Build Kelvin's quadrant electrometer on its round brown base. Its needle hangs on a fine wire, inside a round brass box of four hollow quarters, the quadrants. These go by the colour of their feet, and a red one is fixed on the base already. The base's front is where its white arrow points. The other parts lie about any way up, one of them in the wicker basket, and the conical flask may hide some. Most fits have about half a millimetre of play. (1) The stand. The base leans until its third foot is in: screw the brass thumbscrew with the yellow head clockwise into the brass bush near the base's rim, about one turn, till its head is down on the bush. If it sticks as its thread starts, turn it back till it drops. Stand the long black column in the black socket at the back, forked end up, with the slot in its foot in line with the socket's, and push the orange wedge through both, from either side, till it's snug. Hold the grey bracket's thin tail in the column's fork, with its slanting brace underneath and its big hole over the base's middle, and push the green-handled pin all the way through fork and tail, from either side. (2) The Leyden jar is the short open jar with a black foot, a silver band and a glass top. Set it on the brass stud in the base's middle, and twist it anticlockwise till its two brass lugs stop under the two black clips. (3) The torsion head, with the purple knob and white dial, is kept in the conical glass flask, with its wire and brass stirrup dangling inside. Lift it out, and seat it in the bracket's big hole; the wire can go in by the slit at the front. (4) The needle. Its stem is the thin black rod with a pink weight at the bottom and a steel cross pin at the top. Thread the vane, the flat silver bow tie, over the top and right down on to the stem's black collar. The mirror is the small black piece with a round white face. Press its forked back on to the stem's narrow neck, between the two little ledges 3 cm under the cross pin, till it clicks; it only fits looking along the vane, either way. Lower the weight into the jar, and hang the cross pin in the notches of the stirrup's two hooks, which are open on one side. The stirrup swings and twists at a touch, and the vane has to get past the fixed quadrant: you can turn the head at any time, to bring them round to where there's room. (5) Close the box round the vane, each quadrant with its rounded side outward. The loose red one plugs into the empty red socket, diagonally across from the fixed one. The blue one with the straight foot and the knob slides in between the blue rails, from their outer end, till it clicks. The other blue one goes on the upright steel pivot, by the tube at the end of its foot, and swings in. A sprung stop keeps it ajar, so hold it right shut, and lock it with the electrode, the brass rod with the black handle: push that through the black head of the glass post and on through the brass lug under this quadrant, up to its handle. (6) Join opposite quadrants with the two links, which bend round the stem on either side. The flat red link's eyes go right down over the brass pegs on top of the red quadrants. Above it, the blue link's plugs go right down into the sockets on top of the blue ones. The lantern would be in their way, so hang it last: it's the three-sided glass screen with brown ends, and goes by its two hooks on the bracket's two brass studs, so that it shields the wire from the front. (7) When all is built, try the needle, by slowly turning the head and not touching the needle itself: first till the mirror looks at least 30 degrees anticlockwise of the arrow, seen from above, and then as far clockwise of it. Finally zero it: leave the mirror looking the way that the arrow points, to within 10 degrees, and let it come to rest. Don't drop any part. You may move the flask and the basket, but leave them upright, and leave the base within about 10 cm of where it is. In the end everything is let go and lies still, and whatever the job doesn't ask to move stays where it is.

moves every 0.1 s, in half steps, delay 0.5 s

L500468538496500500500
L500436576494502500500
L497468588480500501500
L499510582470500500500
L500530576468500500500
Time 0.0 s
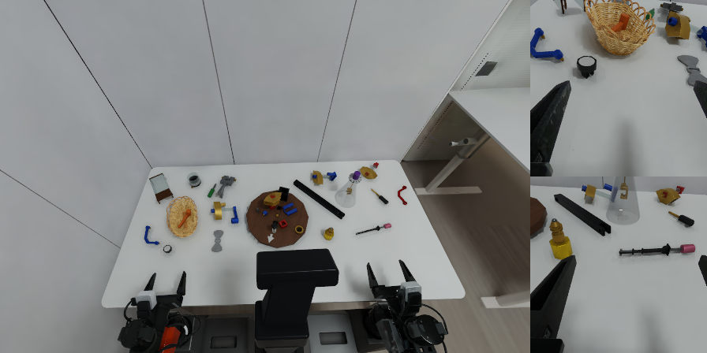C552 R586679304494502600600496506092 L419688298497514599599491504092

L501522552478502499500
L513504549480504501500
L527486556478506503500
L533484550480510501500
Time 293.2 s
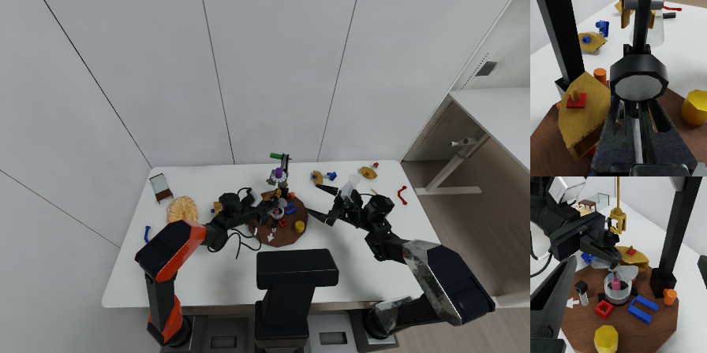C552 R531652346412501548548498588091 L507675355586517548549500413006

L506498500498502506495
L510498503495502510495
L510494505495502510495
L510492505498502508495
L506492504
L504494502
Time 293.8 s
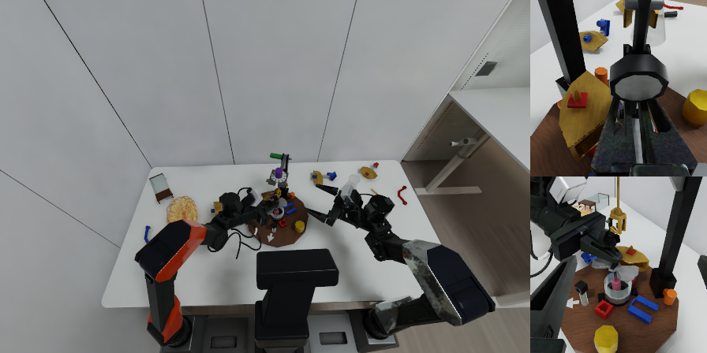C552 R531652346412501548548498588091 L507676356586519548549500413006

hold
hold
hold
L498502500
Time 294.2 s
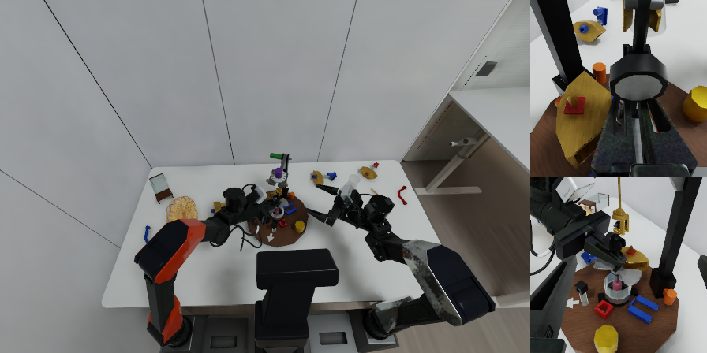C552 R531652346412501548548498588091 L509676356585526546548500412006

L496508502
L496512500
L496514500500502498495
L496512500
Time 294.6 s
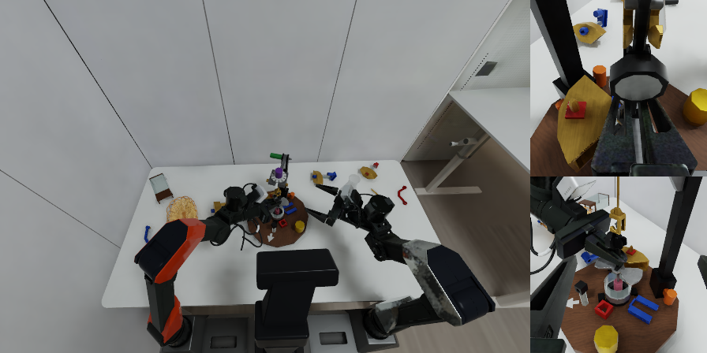C552 R531652346412501548548498588091 L509676357585526546548500412006

L496508502
L498504502
hold
hold
hold
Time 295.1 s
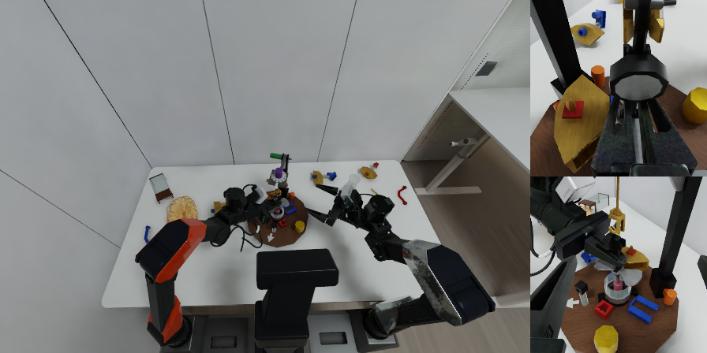C552 R531652346412501548548498588091 L509676356586525545547500412006

hold
hold
hold
hold
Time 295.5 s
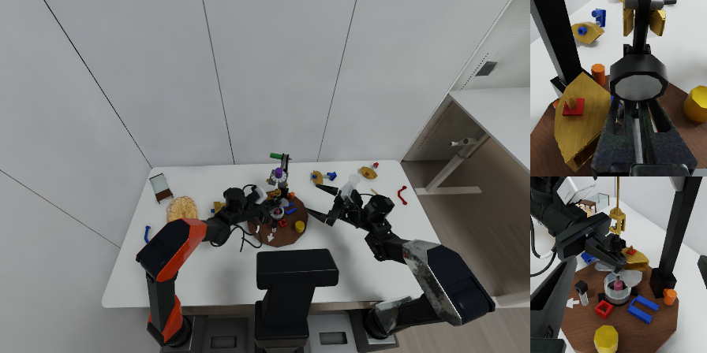C552 R531652346412501548548498588091 L509677356586525545547500412006

L498504498498500502514
L498506498498500502510
L490502493498500502507
L483498489
L473490484
L469488482500500500500
L475494487
L479498489
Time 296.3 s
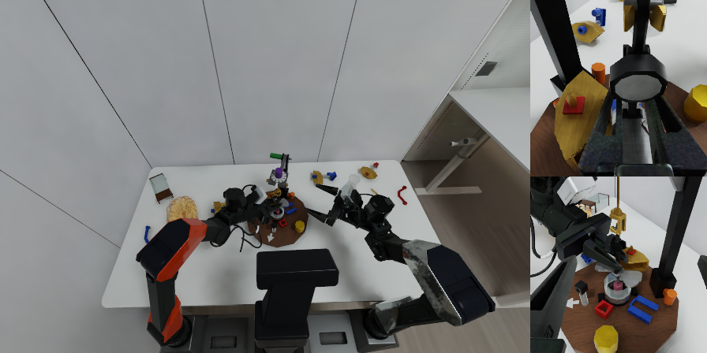C552 R531652346412501548548498588091 L509677356586525545547500412015

L481496489
L481494489
L483496489
L484498491
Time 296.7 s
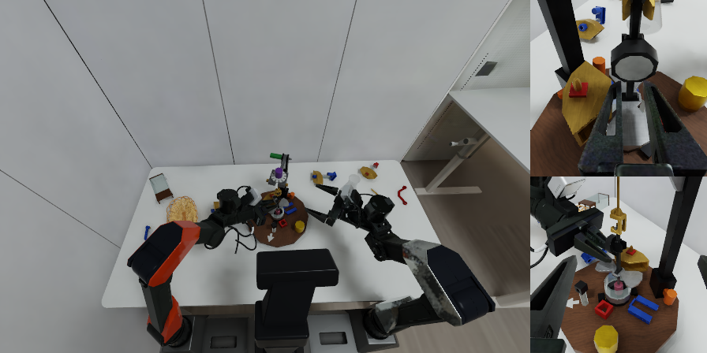C552 R531652346412501548548498588091 L504676354586525545546500411015

L484498491
L484498491
L490500493
L494502496
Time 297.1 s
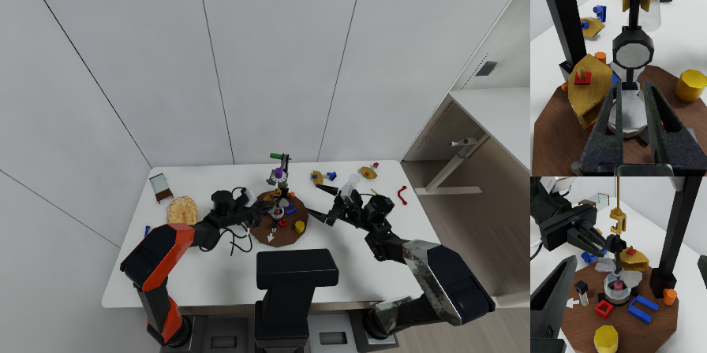C552 R531652346412501548548498588091 L501675352586525545546500411015

L498502496
hold
hold
hold
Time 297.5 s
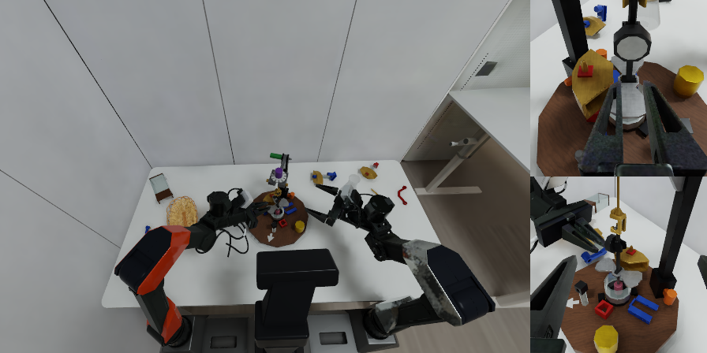C552 R531652346412501548548498588091 L498674351586525545546500411015

hold
hold
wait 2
R519500515509508490500
R538500530519516481500
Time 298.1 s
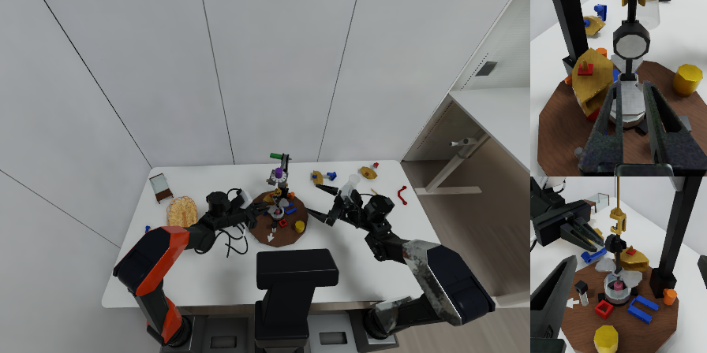C552 R531652346412501548548498588091 L498674350586525545546500411015

R550494539523520477500
R554492541525520477500
R554492539523520475500
R554494541522522473500
R554494539520520473500
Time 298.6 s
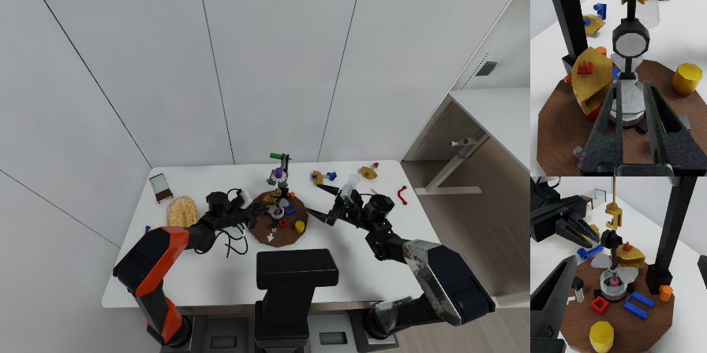C552 R533653347414504550550494586091 L498674350586525545546500411015

R554494539520518473500
R554496539518518471500
R554496539518518469500
R552496539516516469500
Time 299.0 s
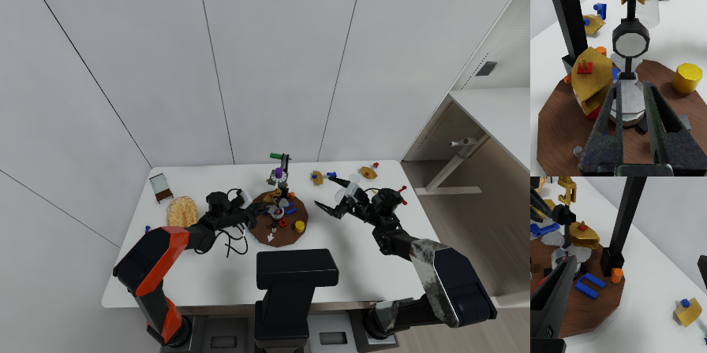C552 R542654354422510562557471577091 L498674350586525545546500411015

R552498541514516469500
R554500541512514467500
R554502541512514467500
R554502541510514467500
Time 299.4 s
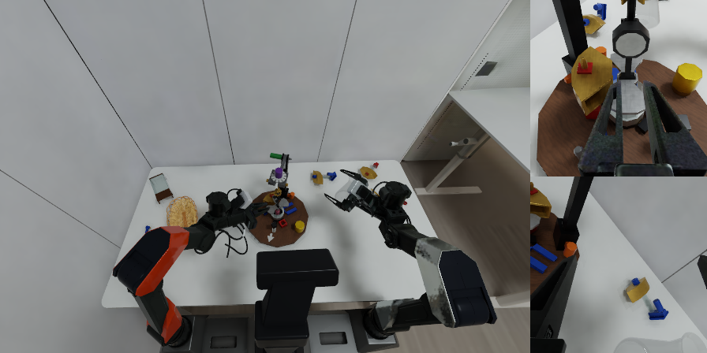C552 R552653361432516572558450565091 L498674350586525545546500411015

R552504541508512466500
R552502541508512464500
R554504541506512464500
R552504541504510464500
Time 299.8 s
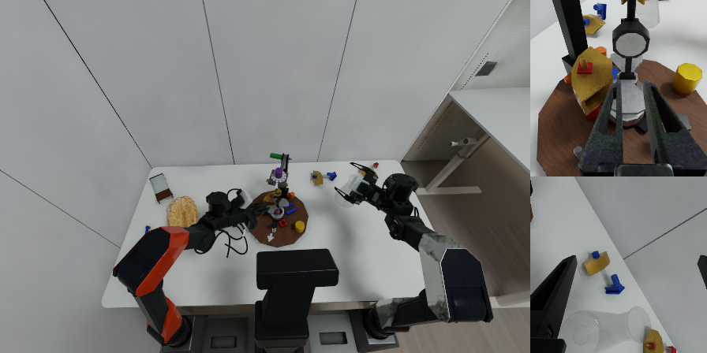C552 R561653368444522580549431553091 L498674350586525545546500411015

R552504541502510464500
R552506541502508464500
R552506541500508464500
R554508541498508464500
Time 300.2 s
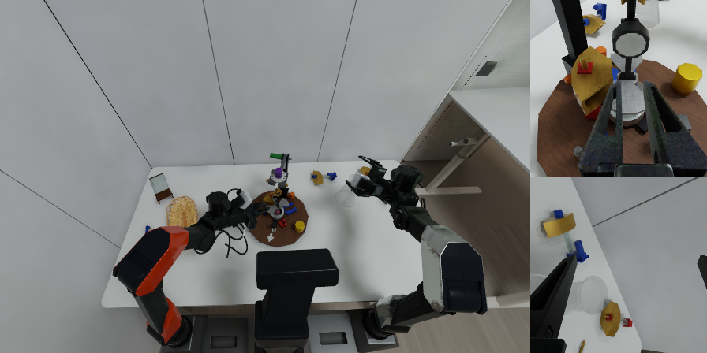C552 R571654376457529586534417545091 L498674350586525545546500411015

R552506541498506464500
R552508541496506464500
R552508541494504462500
R552510541492504462500
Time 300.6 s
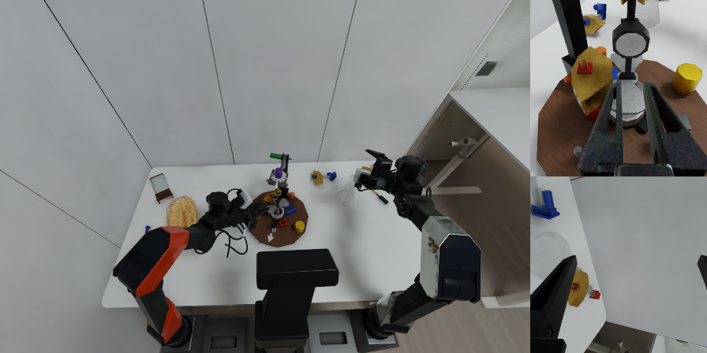C552 R581654383471536589514410541091 L498674350586525545546500411015

R552510541492504463500
R550514541490502465500
R548516541490502465500
R544522537488502463500
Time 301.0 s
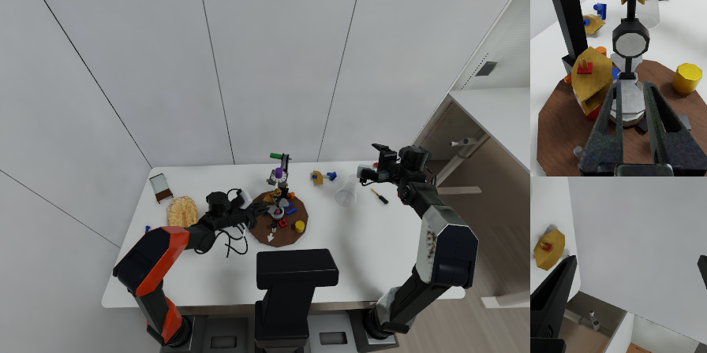C552 R590654389484542589491409542091 L498674350586525545546500411015

R540528534486500465500
R536536532484498467493
R536542532482500469493
R531564526481500479460
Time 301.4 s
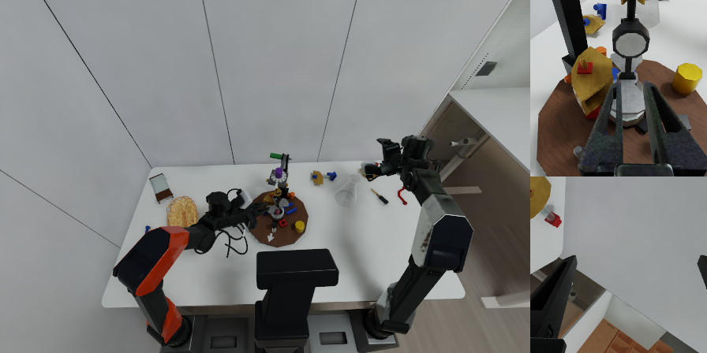C552 R599655395496548588472415545091 L498674350586525545546500411015

R525580523485498489462
R523588519484498493476
R517588511484498495476
R510588507484498495481
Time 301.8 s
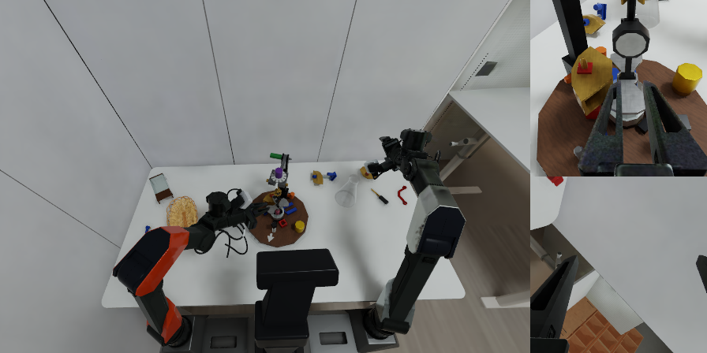C552 R608658401511555583450431552087 L498674350586525545546500411015

R506588502484498493490
R504580504488500493500
R502570506490498495500
R500558508490498497500
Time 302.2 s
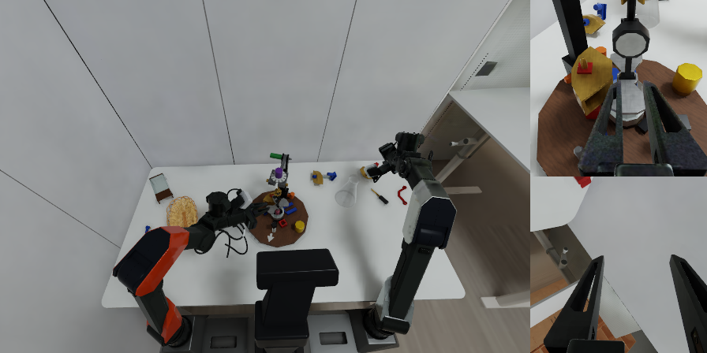C552 R612671405515561578444440557045 L498674350586525545546500411015

R498546506492498498500
R498536506494498496500
R497526510
R497520514
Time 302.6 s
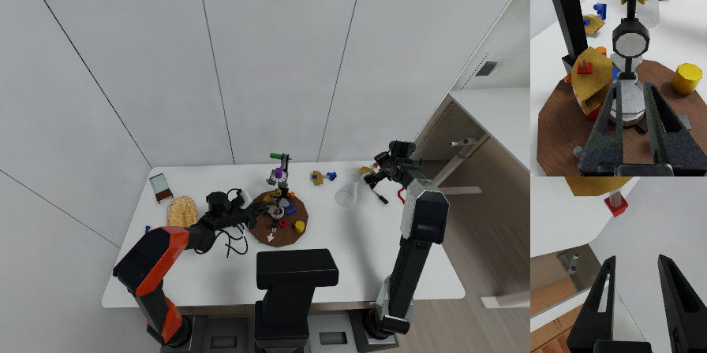C552 R614685406517566573443446562031 L498674350586525545546500411015

R499516514
R499514514
R499514514
R499514514
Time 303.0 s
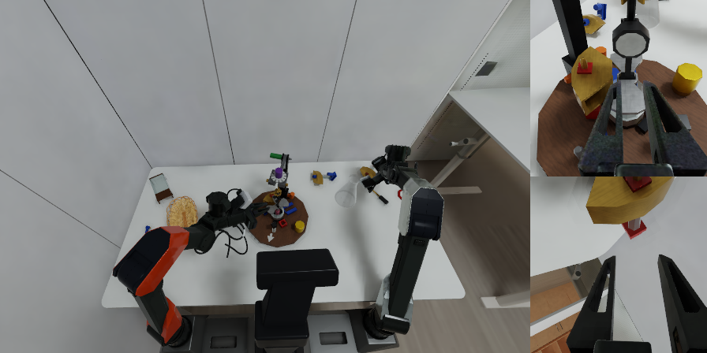C552 R615692407518569571442449564031 L498674350586525545546500411015

R499512512
R498508508
R498504506
R498500504
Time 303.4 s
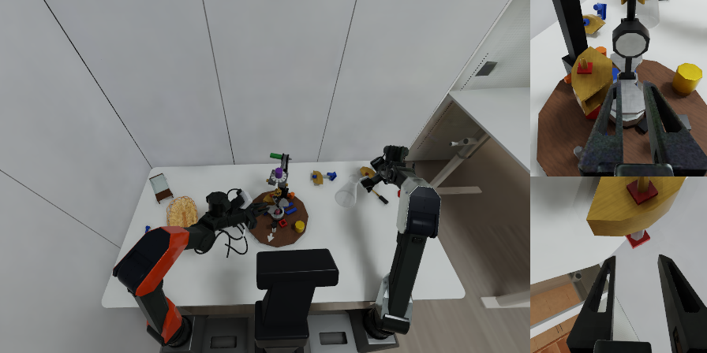C552 R615695409518569570442449564031 L498674350586525545546500411015

R498498502
R496498502
R496498502
hold
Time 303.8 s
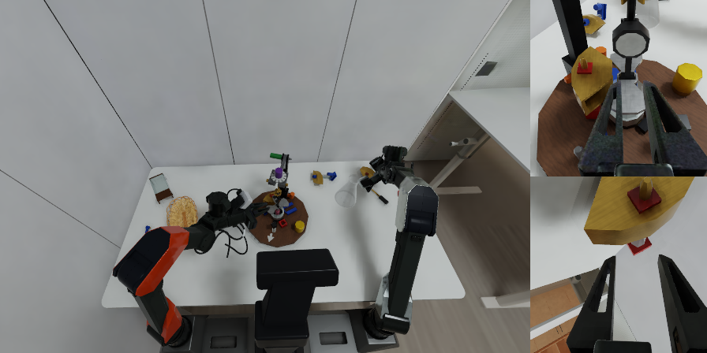C552 R616697410517569570442450564031 L498674350586525545546500411015

hold
hold
hold
hold
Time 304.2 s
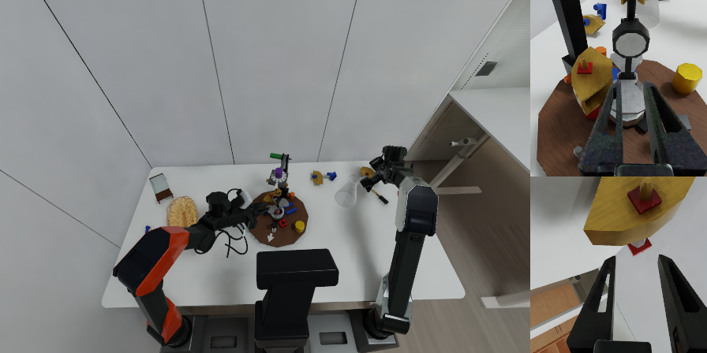C552 R616697410518569570442450564031 L498674350586525545546500411015

hold
R503510510
R505518518
R505524520
R503526516
R503522512
R503520510
R502516508
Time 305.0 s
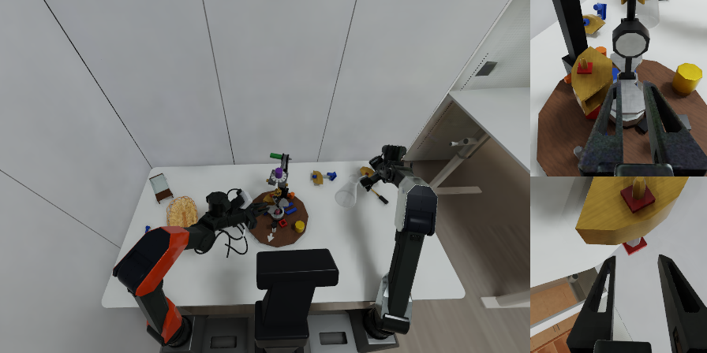C552 R615696412518568571441450563031 L498674350586525545546500411015

R504516508
R504516508
R506514506
R504512502
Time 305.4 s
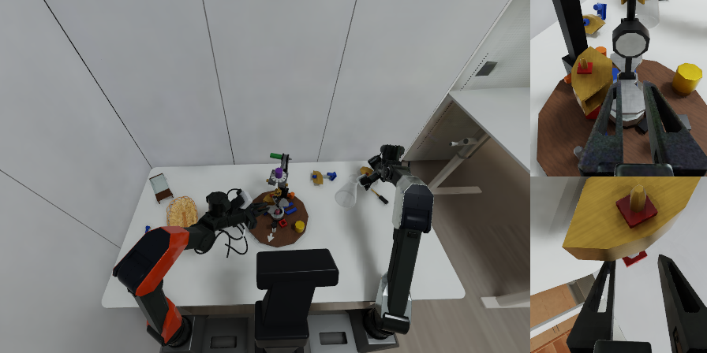C552 R616699415518568571441450563031 L498674350586525545546500411015

R504508500
R504504500500502500469
R504502500500502500469
R502504498500502500484
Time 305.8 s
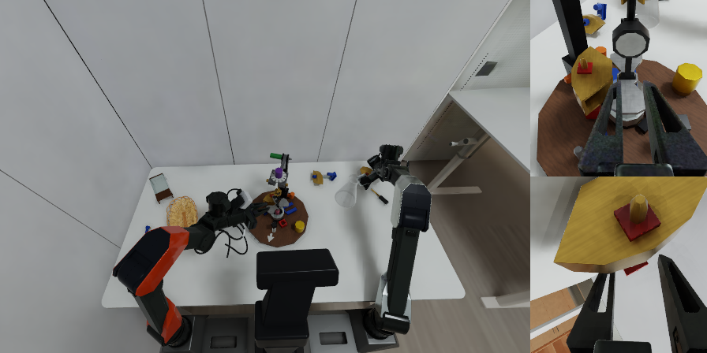C552 R616701417518568571441450563031 L498674350586525545546500411015

R502502498500500500489
R502500498500500500489
R500500498500500502489
hold
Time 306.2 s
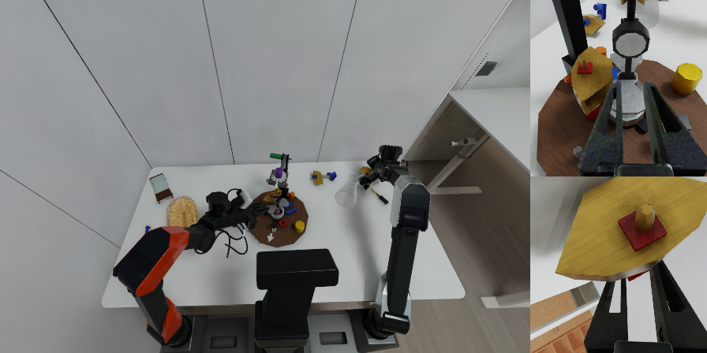C552 R617702417518569571441450563017 L498674350586525545546500411015

hold
hold
hold
R500486500
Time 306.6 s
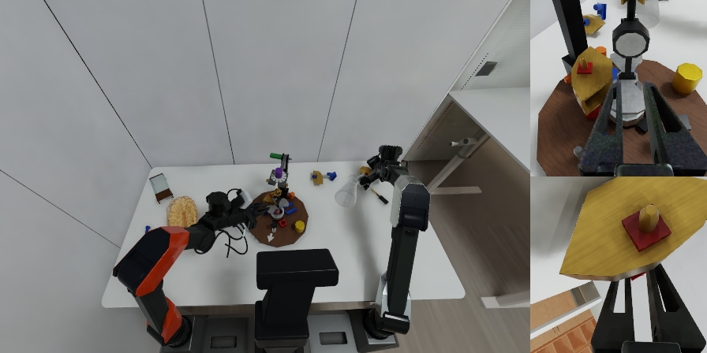C552 R617702417518568571441450563012 L498674350586525545546500411015

R498470500
R500456502
R500444508
R500456508506500498490
R502472506506500498490
R502482504
R500484504
R500484504
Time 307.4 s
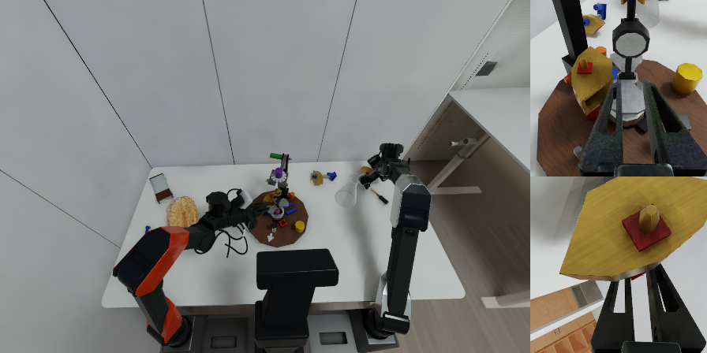C552 R617700416518571568441452565012 L498674350586525545546500411015

R500484504
R500484504
R502488504
R502492502
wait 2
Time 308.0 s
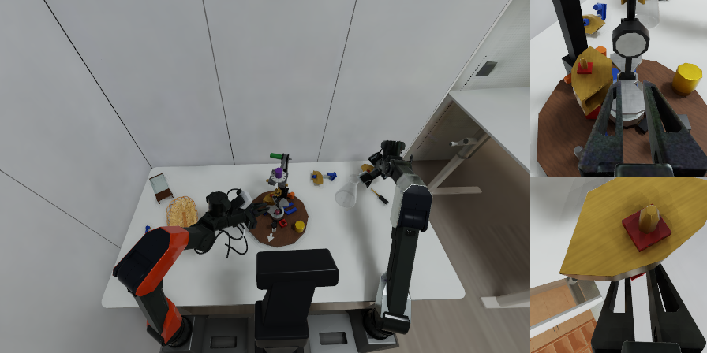C552 R617697416518570569441451565012 L498674350586525545546500411015

hold
hold
R486476491504504506490 L479494487502498496533
R475450481507510514490 L459490474504498492533
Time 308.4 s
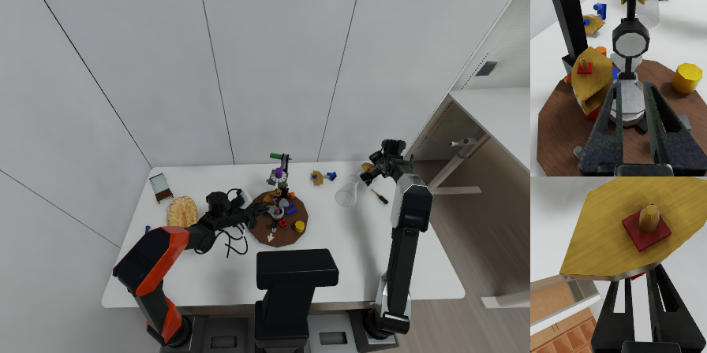C552 R617695417518569570441451564012 L498674350586525545546500411015

R467430476509512517490 L448484469505498490520
R461418476511512515490 L448486469505498490534
R461416476511512515490 L448488467505498490531
R463418474509510515490 L448490467504498492518
R463418474511510515490 L446490467504496492516
